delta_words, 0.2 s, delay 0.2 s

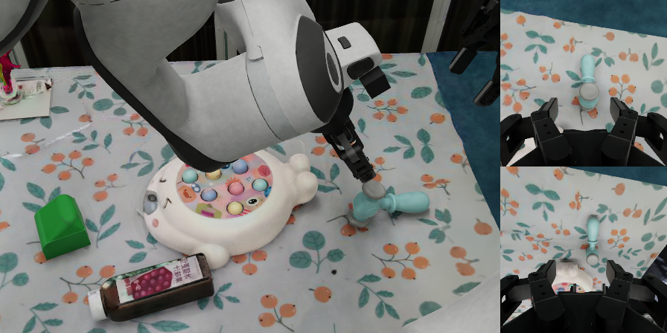R 296 521 628, -39 92 -10, 24 0 -97, 60. L 144 605 570, 47 88 11, 27 -2 -96, 63. Camera 746, 0 74 67, 100 0 0

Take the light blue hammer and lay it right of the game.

R right 0 close 1 L left 7 up 6 near 11 tipnear 1 tipleft 1 open 1
